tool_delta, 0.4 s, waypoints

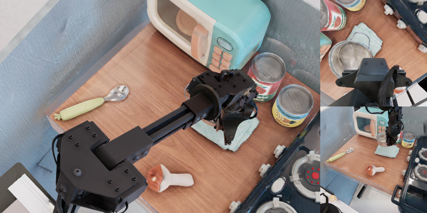R 110 773 336, 0 100 6, 4 6 -100, 9. Camera 864, 0 90 43, 100 0 0

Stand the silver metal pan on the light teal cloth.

R512501529502500502491
